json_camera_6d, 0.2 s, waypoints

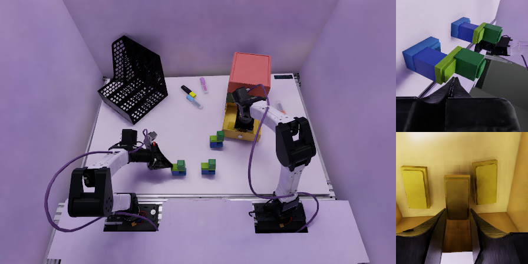R 216 -14 1057, 13 19 97, 97 18 -17, 30. L -120 137 933, 88 9 46, 43 -55 -72, 0. Camera 952, -2 -52 -86
{"right": {"position": [0.216, -0.014, 1.057], "rotation": [0.202, -0.966, 0.160, 0.970, 0.175, -0.168], "gripper": 0.030}, "left": {"position": [-0.120, 0.137, 0.933], "rotation": [-0.190, -0.830, 0.524, 0.431, -0.550, -0.716], "gripper": 0.000}}

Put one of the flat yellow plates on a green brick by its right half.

{"right": {"position": [0.208, -0.033, 1.016], "rotation": [0.214, -0.969, 0.124, 0.969, 0.195, -0.150], "gripper": 0.017}, "left": {"position": [-0.120, 0.137, 0.933], "rotation": [-0.190, -0.830, 0.525, 0.431, -0.551, -0.715], "gripper": 0.000}}
